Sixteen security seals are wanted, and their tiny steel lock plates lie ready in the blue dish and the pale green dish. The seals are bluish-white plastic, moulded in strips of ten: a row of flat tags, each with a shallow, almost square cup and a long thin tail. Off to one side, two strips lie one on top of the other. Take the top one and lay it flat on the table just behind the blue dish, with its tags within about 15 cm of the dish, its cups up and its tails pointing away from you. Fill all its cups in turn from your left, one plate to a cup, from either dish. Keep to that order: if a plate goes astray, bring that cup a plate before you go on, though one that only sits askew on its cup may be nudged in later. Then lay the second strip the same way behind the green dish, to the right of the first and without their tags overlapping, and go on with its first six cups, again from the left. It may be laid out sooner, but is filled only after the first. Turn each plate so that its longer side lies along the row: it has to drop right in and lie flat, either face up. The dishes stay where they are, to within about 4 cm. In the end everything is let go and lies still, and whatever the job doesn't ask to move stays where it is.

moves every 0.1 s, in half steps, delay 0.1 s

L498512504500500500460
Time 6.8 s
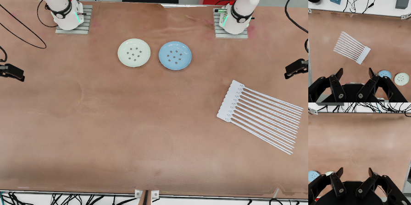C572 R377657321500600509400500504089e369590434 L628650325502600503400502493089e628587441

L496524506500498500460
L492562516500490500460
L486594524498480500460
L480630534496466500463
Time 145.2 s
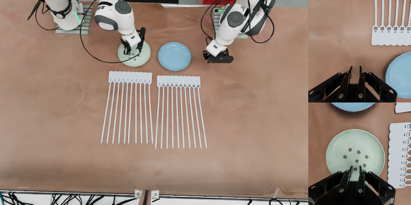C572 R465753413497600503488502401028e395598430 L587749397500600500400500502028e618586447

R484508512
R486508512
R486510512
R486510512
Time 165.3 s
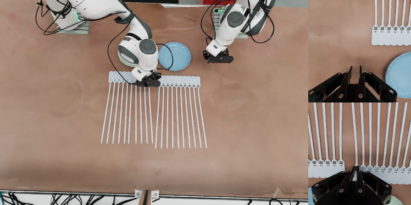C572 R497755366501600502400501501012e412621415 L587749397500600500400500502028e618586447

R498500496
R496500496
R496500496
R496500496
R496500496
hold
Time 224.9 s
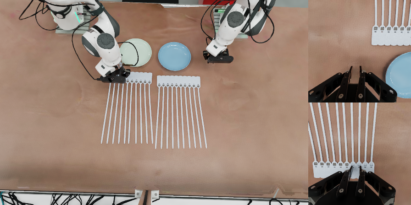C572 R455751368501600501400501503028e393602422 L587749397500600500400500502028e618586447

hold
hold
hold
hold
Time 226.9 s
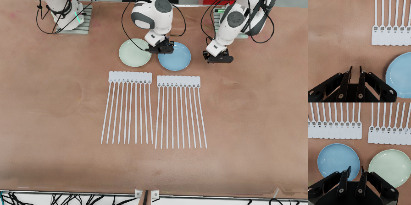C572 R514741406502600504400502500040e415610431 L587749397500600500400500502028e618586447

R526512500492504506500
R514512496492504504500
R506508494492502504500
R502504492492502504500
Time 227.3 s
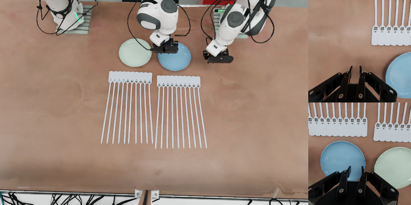C572 R519743408502600504400502501040e419614430 L587749397500600500400500502028e618586447

R500500492492502504500
R500498492492502504500
R500498492492502504500
R500498492492502504500
R498500496494502504500
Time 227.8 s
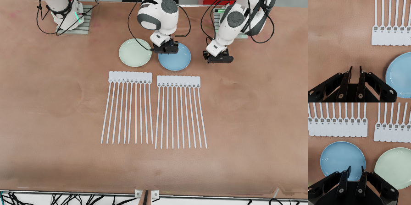C572 R519743407502600503400502501040e419614430 L587749397500600500400500502028e618586447

R500500498
hold
hold
hold
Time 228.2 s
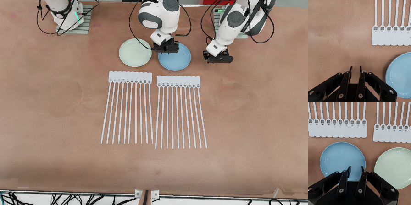C572 R519743407500600501400500502040e420614431 L587749397500600500400500502028e618586447

hold
hold
hold
hold
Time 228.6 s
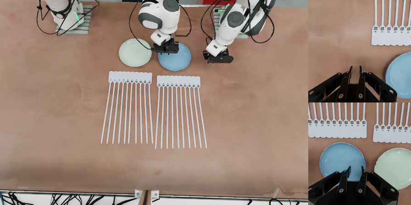C572 R519743407500600501400500502040e420614430 L587749397500600500400500502028e618586447

hold
hold
hold
hold
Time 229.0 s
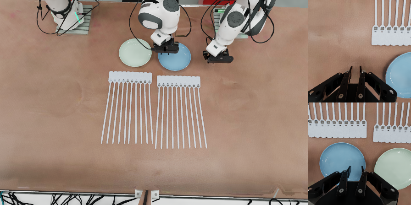C572 R519743407500600501400500502040e420614430 L587749397500600500400500502028e618586447

hold
hold
hold
hold
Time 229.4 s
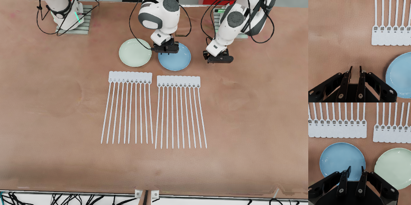C572 R519743407500600501400500502040e420614430 L587749397500600500400500502028e618586447

hold
hold
hold
hold
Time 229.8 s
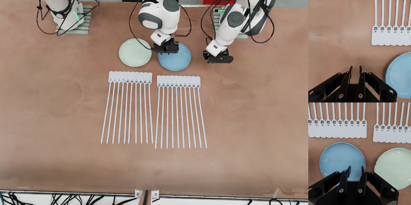C572 R519743407500600501400500502040e420614430 L587749397500600500400500502028e618586447

done
